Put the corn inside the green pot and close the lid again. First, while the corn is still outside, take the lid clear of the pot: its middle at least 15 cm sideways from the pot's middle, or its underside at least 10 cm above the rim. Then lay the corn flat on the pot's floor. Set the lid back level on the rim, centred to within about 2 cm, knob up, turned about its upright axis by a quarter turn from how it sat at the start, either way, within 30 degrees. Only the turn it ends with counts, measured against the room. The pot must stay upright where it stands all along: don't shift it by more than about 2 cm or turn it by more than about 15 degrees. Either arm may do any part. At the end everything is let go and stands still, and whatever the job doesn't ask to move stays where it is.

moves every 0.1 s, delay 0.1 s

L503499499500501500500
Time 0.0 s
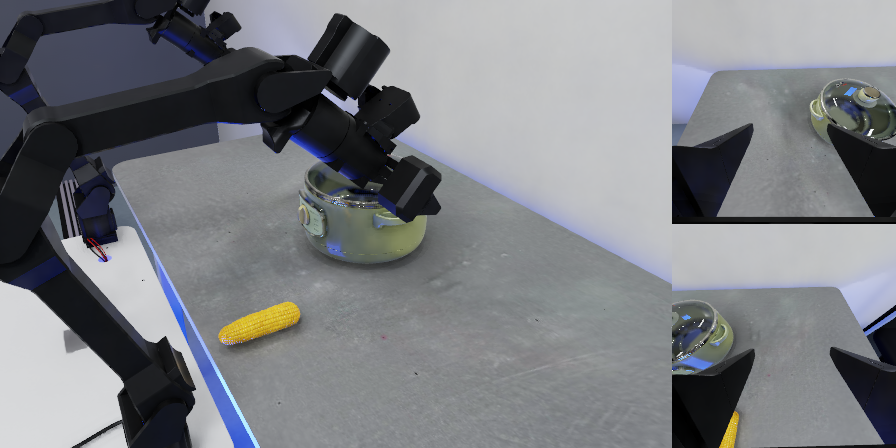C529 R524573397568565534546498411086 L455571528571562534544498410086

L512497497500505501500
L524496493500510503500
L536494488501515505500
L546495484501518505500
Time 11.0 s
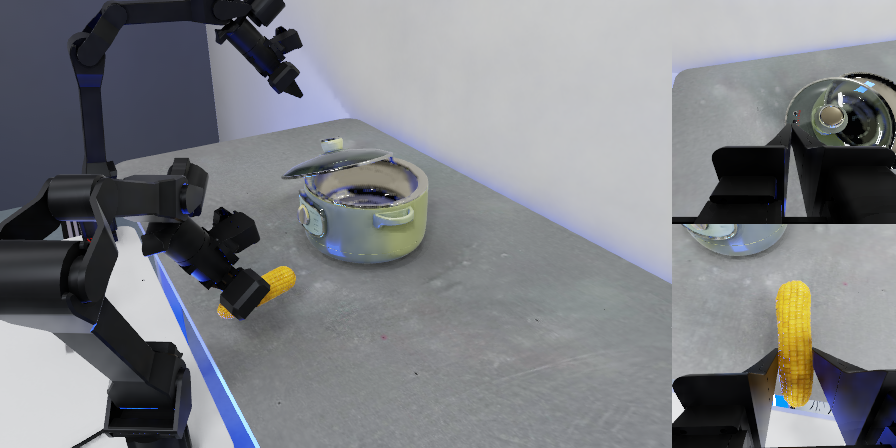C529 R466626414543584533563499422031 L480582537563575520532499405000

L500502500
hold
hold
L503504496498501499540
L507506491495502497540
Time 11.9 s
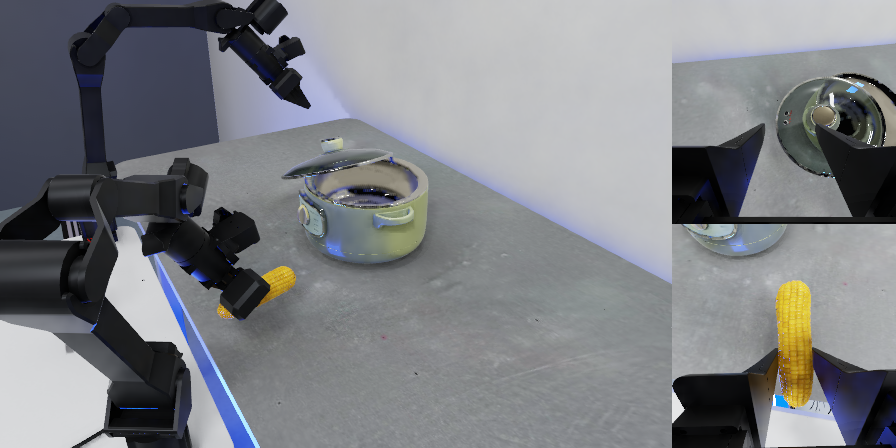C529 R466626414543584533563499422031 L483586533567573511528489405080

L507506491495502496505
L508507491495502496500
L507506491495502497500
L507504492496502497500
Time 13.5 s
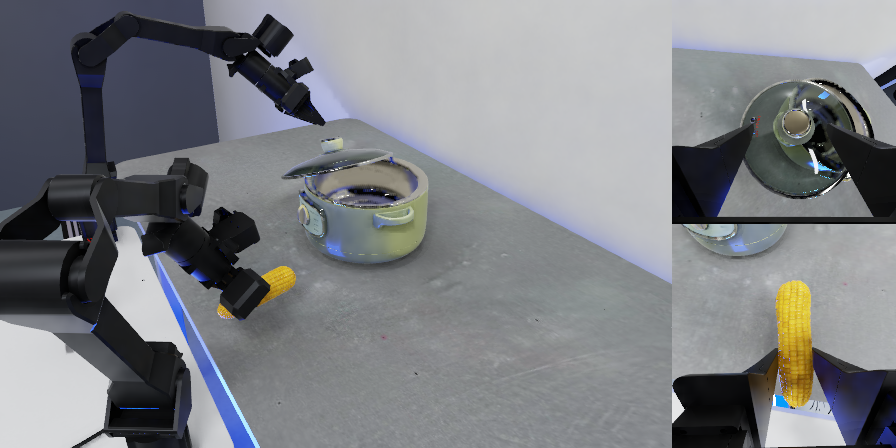C529 R466626414543584533563499422031 L491593523576564493518469407085

L503503497
L503502496498501498500
L503502497
L502503497498500499500
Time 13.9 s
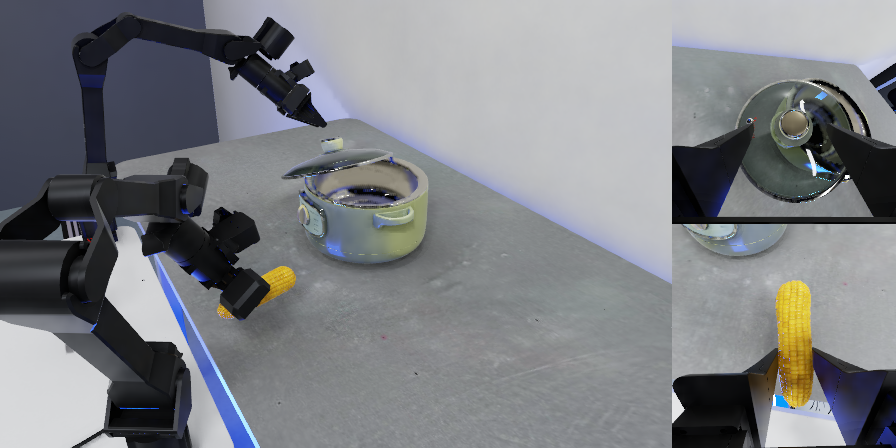C529 R466626414543584533563499422031 L492594522577563491517467407085

L502502498498500499500
L503502497498501498500
L503501497
L501502499
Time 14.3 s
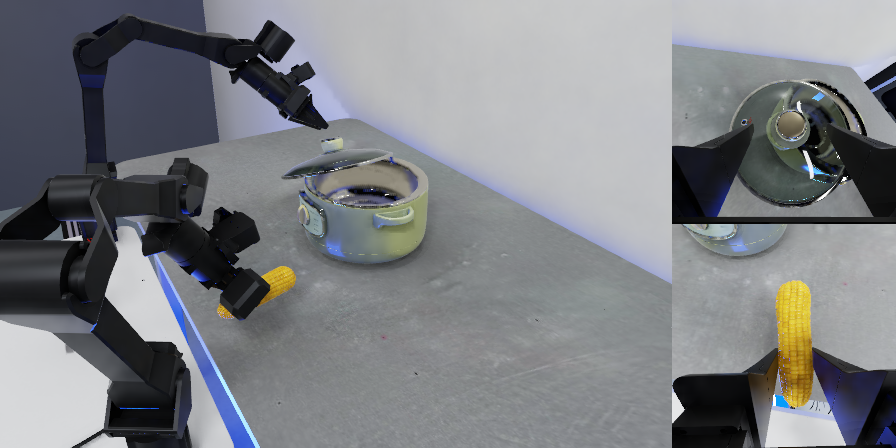C529 R466626414543584533563499422031 L493595521578561489515464408085

hold
hold
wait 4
L503504499500501500490
L506506498500502499490
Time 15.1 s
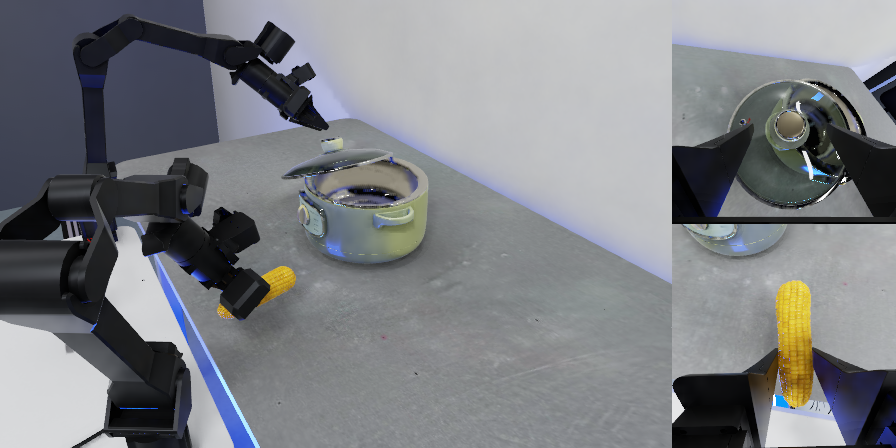C529 R466626414543584533563499422031 L493595521579561489515464408077

L506508497501502500500
L504506497
L504505499501502500500
L504506499
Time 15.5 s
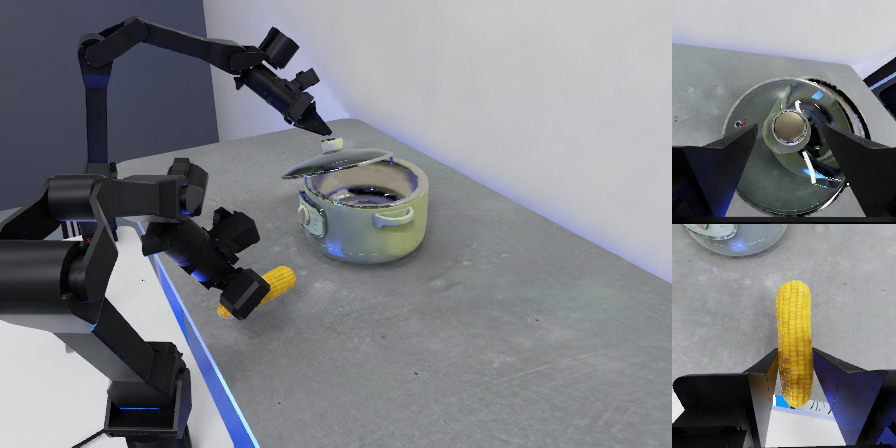C529 R466626414543584533563499422031 L495598519578561487513464408075

L504506499
L504505498501501499500
L504506498
L503503499
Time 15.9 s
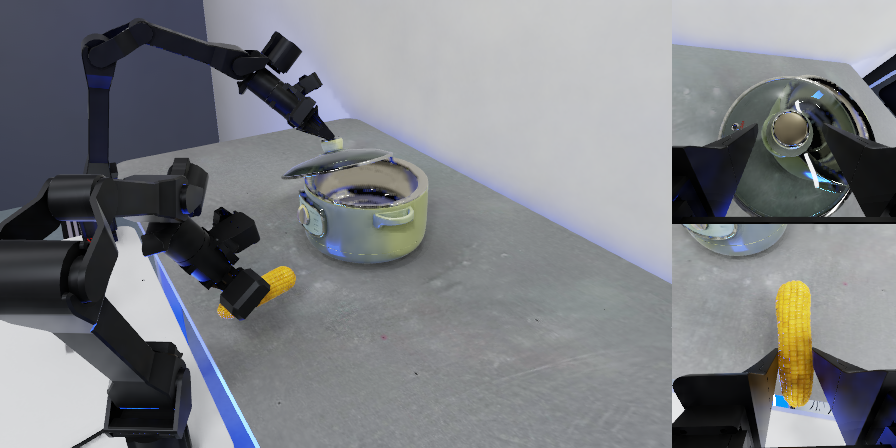C529 R466626414543584533563499422031 L497600519579560486511465407075

L502503500500501500500
L502503499
L502504500501501500500
L502504499
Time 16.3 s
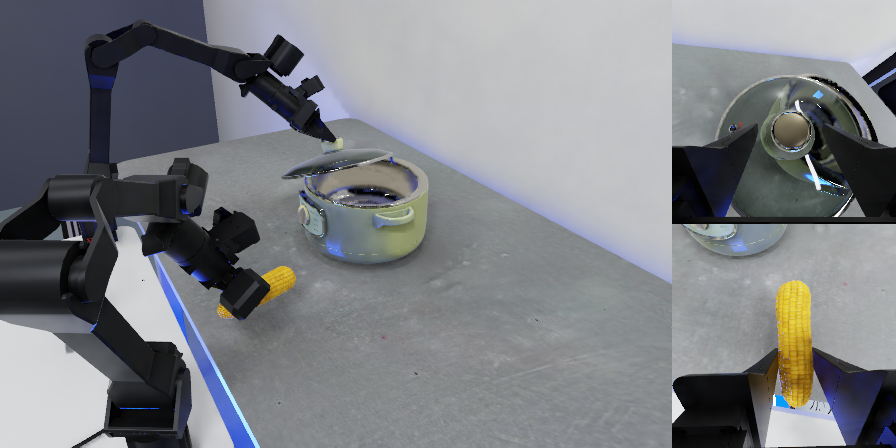C529 R466626414543584533563499422031 L498601519579560485510465407075

L502505499
L503504499500501500500
L503505499
L502503500
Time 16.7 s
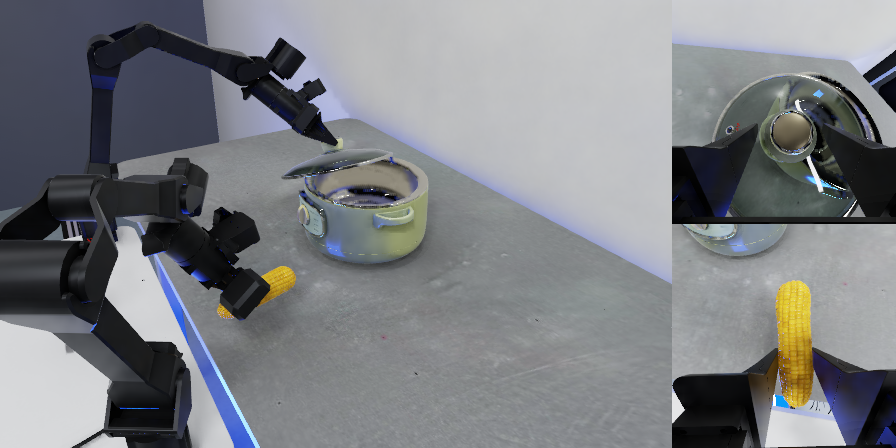C529 R466626414543584533563499422031 L499603518578560485508465407075

L501502500
L501504499
L501505498
L500504499
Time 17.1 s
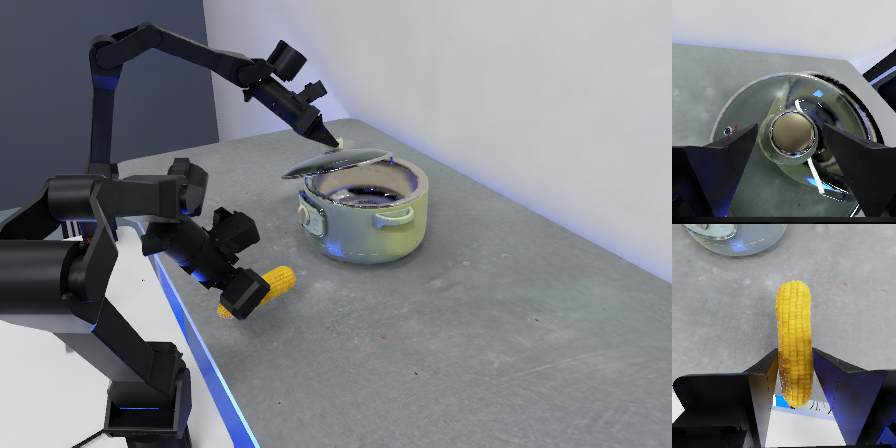C529 R466626414543584533563499422031 L499604518579560485508465407075

hold
hold
hold
hold
L500500500501500500460
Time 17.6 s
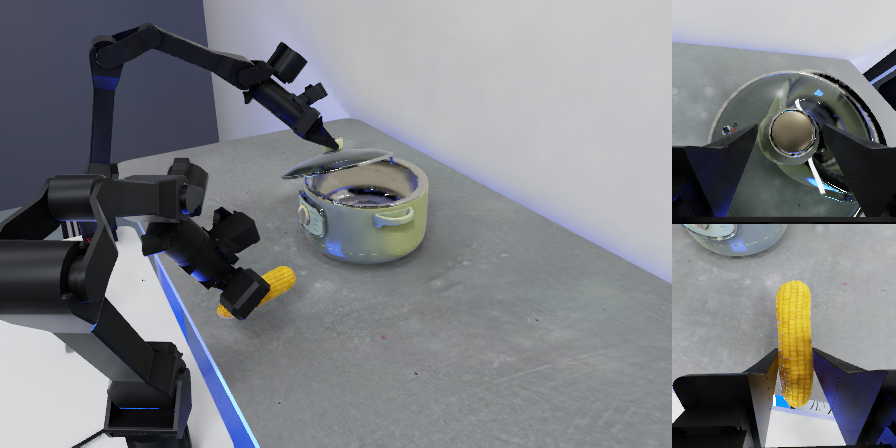C529 R466626414543584533563499422031 L499604518579560485508465407075

L500500500501501500460
L500501500500500500460
L500501500500500500460
L500500500500500500460
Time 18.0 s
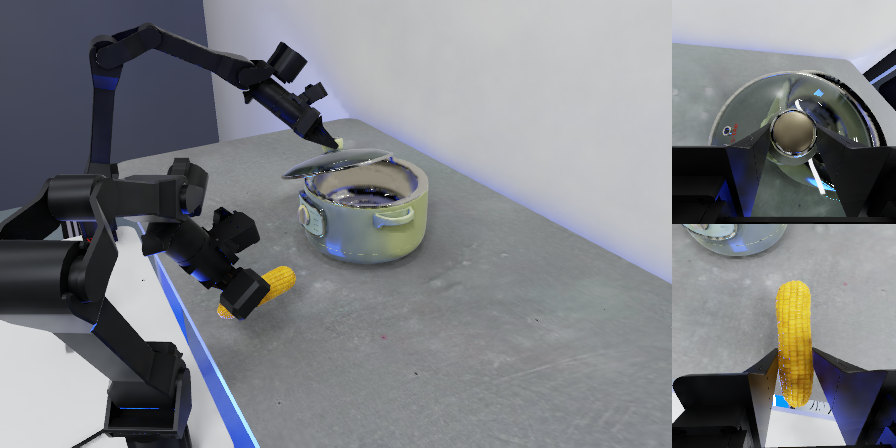C529 R466626414543584533563499422031 L499604518579560485508466406043

L500500500500501500460
L500500501500500500460
L500494501501500501490
L499489501502500501490
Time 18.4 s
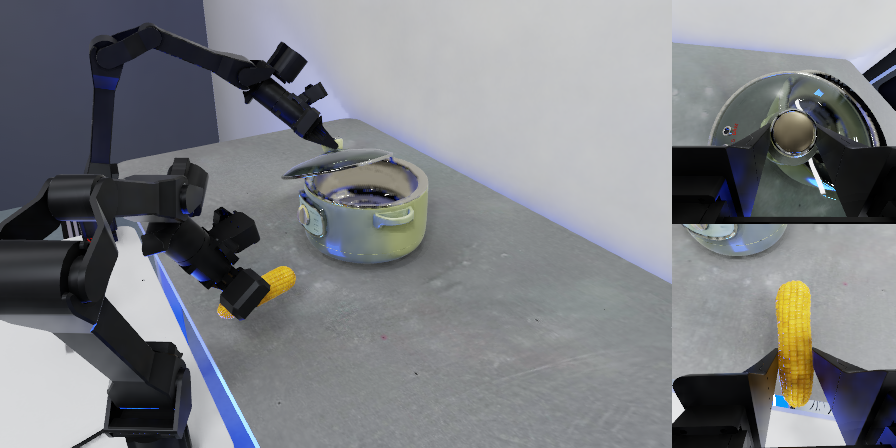C529 R466626414543584533563499422031 L499604518578560484508466406043

L499489501
L499487502504499502490
L499484503507498504490
L498482503509498505490
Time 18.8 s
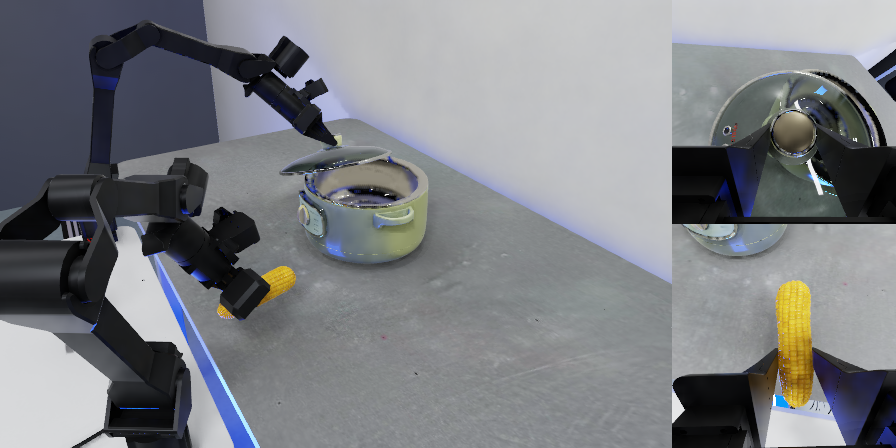C529 R466626414543584533563499422031 L498601519575566489511472405043

L498482504510497505490
L497482503510497506490
L497482504510497506490
L498482503510498506490
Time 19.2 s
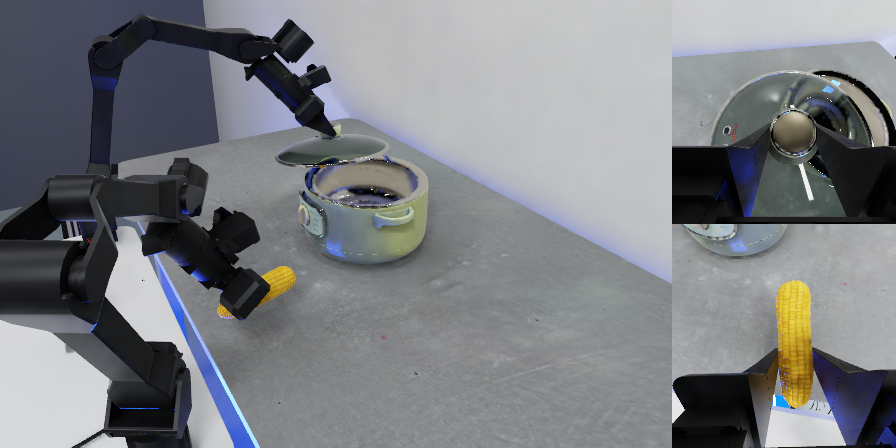C529 R466626414543584533563499422031 L497596519569572500516484402043

L498482503510498506490
L498482503509498506490
L499488502506498503490
L500494500
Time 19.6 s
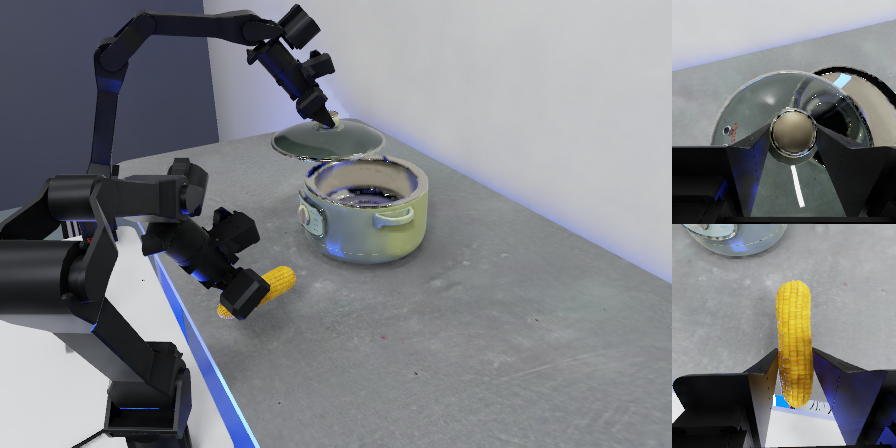C529 R466626414543584533563499422031 L496590520562578511518500402043

L500497501
L500496501
L501495501
L501496500
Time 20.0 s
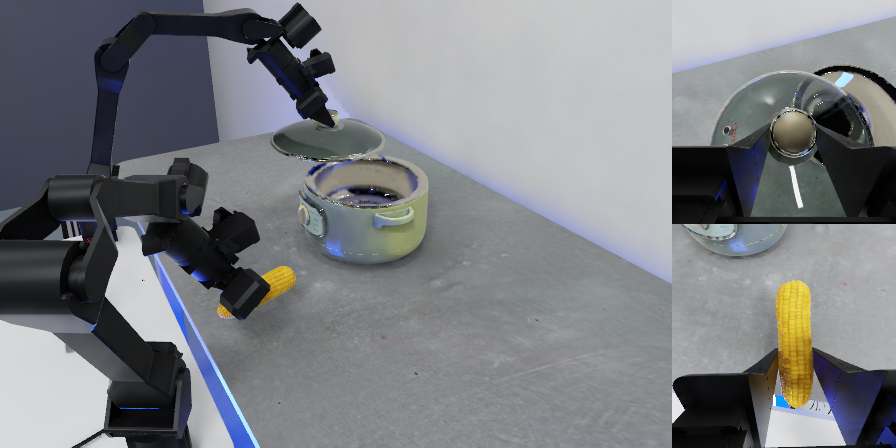C529 R466626414543584533563499422031 L496590521562578512519500402043

L500496500
hold
hold
hold
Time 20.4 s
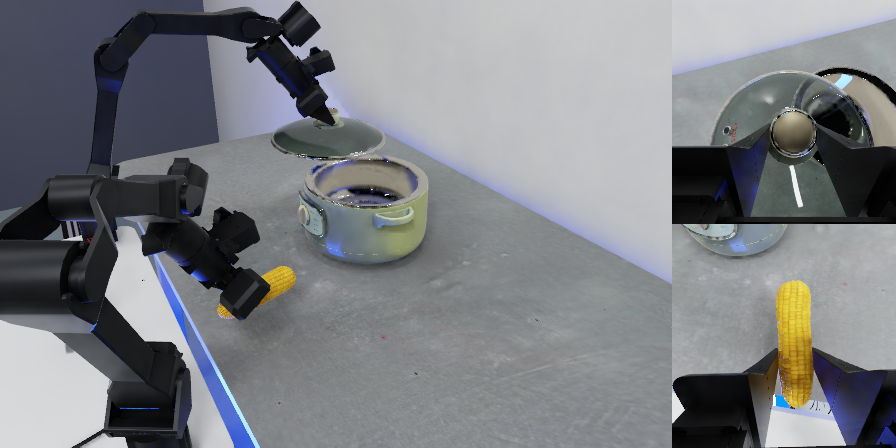C529 R466626414543584533563499422031 L496590521562577512519500402043

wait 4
L488497514500497500490
L462492540499491500490
L439487558499486500490
L445490547500487501490
L473496520500494501490
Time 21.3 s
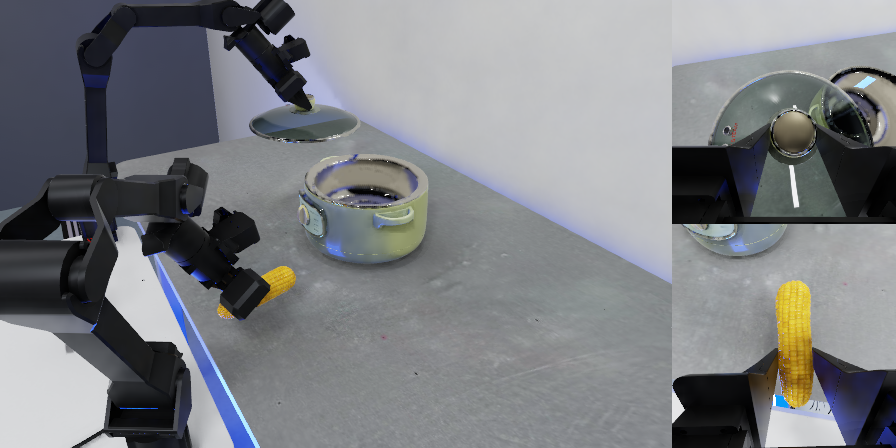C529 R466626414543584533563499422031 L478585539560577521534499406043

L495500501
hold
hold
hold
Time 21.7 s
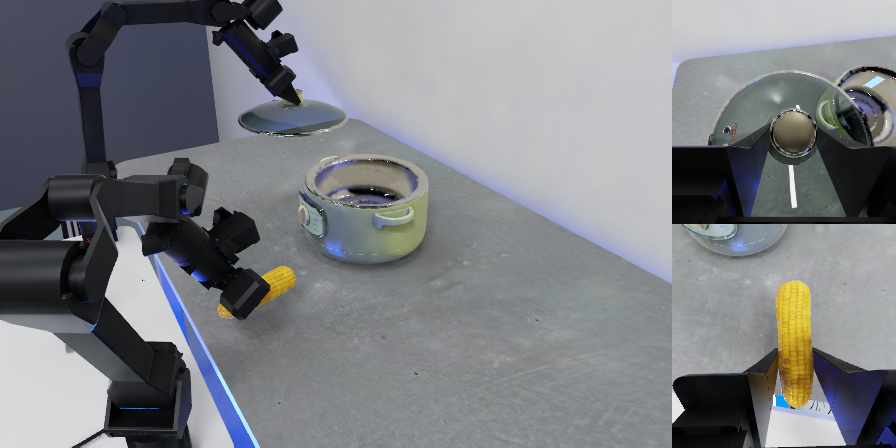C529 R466626414543584533563499422031 L477585539560578521535499406043

R500498502
R500495506500499500490
R501491513500498500490
R503485520500497501490
R505481526500497501490
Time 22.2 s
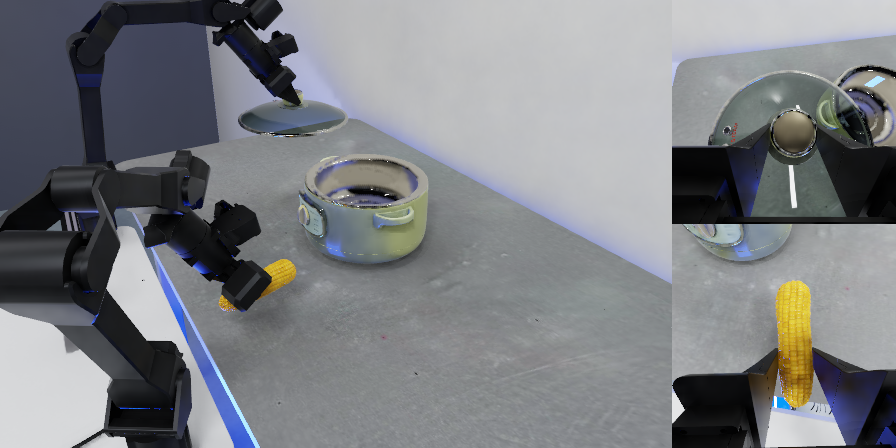C529 R466622418542585534564499423031 L477585539559578521535499406043

R507479531500496501490
R509477536500495500490
R512475541501494500490
R515475544501494501490
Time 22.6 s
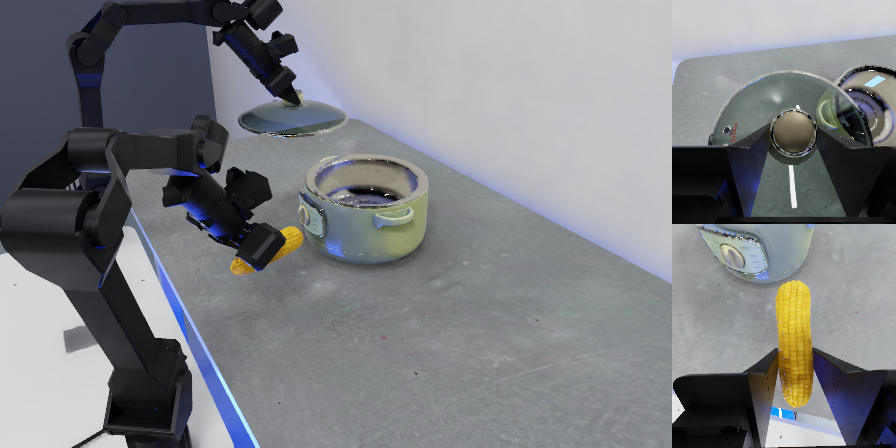C529 R470613432539585536569500427031 L477585539559578521535499406043

R518476546501494501490
R522477547501494500490
R525478548502493499490
R528480548502493499490
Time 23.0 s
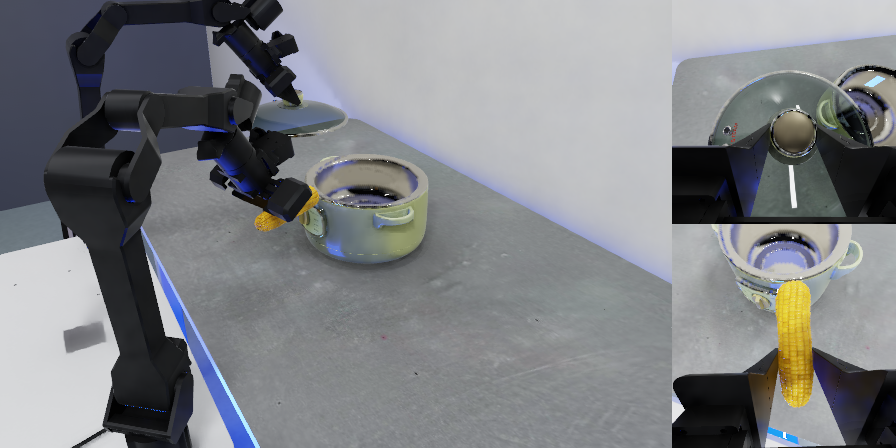C529 R479605451534584541575502434031 L477585539559578521535499406043

R530482546502493499490
R532486543502493498490
R534488541503493497490
R535491537502493497490
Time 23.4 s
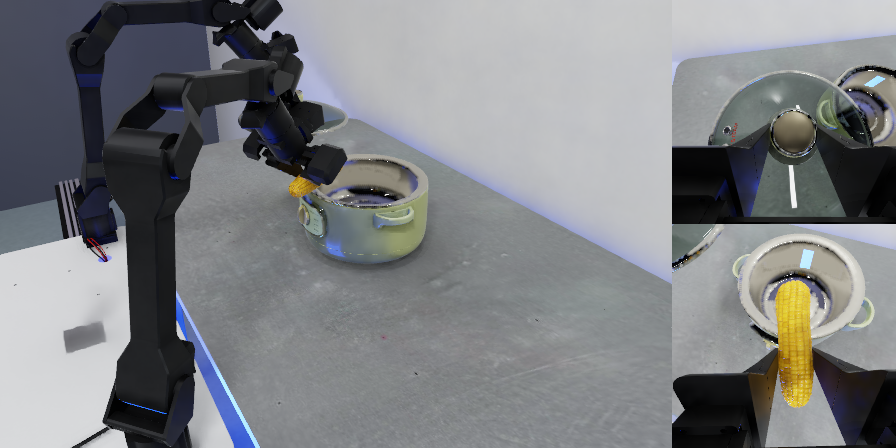C529 R492599469532582547581502441031 L477585539559578521535499406043

R533493533502493497490
R532495528503494497490
R530497524502495497490
R528499519502495498490
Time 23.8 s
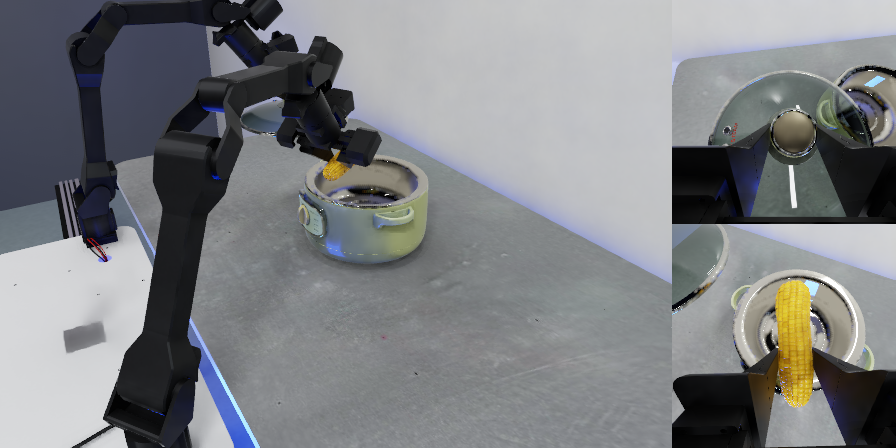C529 R504598480531580551585501447031 L477585539559578521535499406043

R524500515502496498490
R519501511501497498490
R515501508501498498490
R507500505
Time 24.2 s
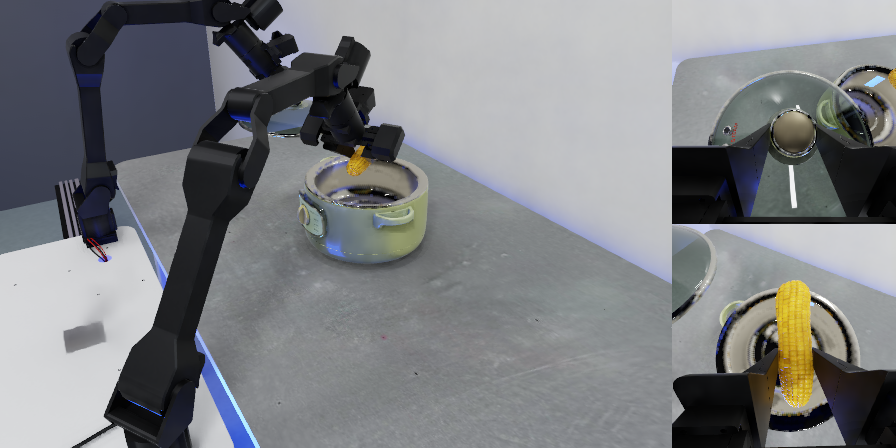C529 R513598485530578555588500452031 L477585539559578521535499406043

R503500502
hold
hold
hold
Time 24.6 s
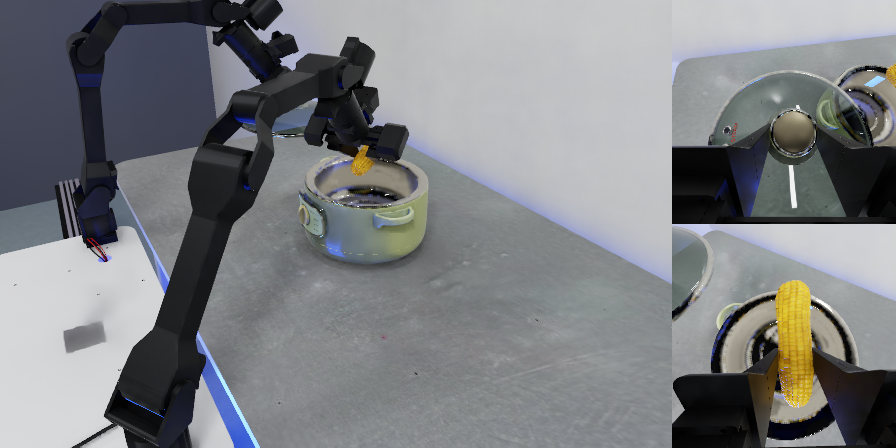C529 R514598486530578555588500452031 L477585539559578521535499406043

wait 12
R499506500498499501490
R498511500497499501490
R497513500497499502490
R496513500496499502490
R497513501496500502490
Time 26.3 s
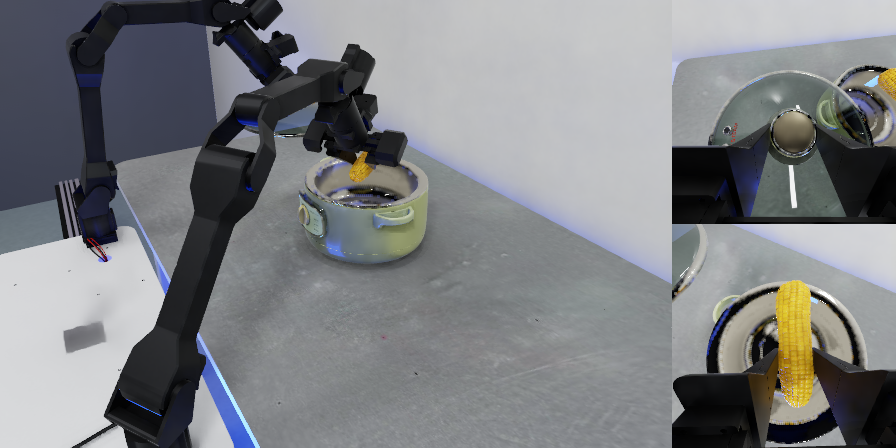C529 R513603486528580552588500453031 L477585539559578521535499406043

R498512501497500502490
R497514501497499502490
R497514500496499502490
R497513499496499501490
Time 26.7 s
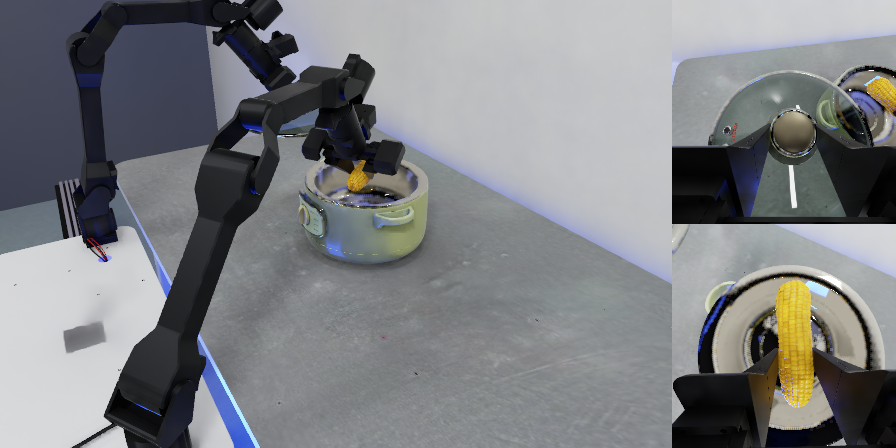C529 R512609486525584548589500454031 L477585539559578521535499406043

R498513500497500501490
R499515500497500501490
R500514500497500501490
R500515500498500501490
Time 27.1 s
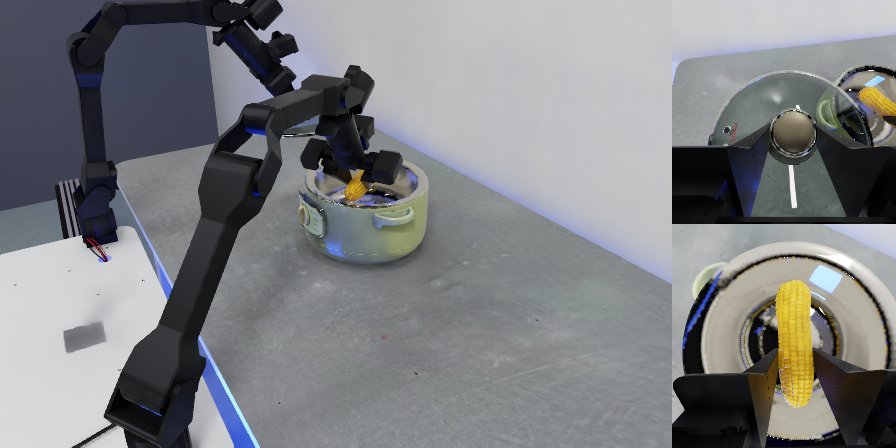C529 R511615486523587544589499455031 L477585539559578521535499406043

R500514501498500501490
R501513500
R501511500498501501490
R500511500498501502490
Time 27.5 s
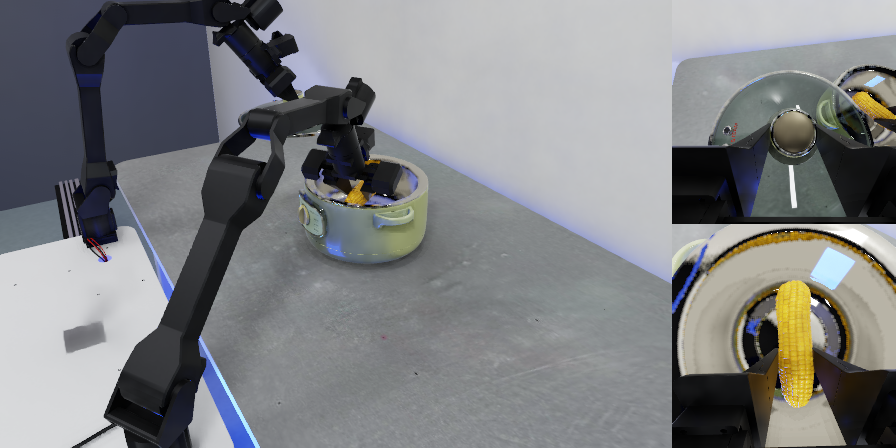C529 R511620486522588542589499455031 L477585539559578521535499406043

R500507500
R500506500499500501490
R500506501
R501503500
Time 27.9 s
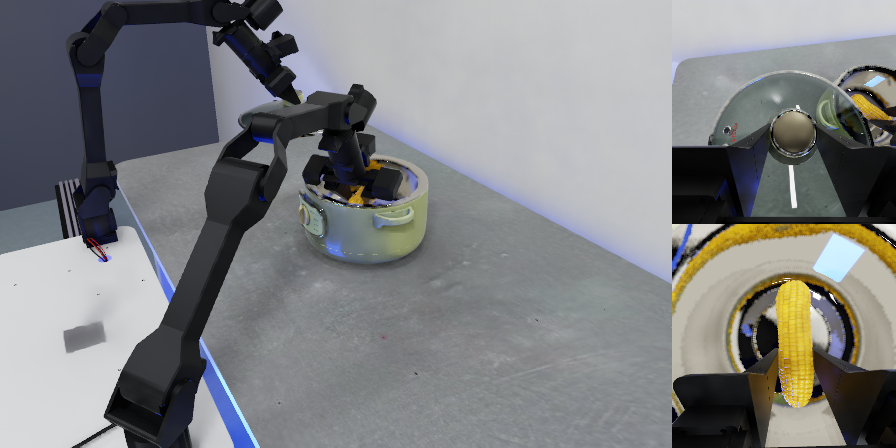C529 R511623486521589540589500454031 L477585539559578521535499406043

R500501500
R500500500499500500519
R499500500499499500519
R500500500500500500518
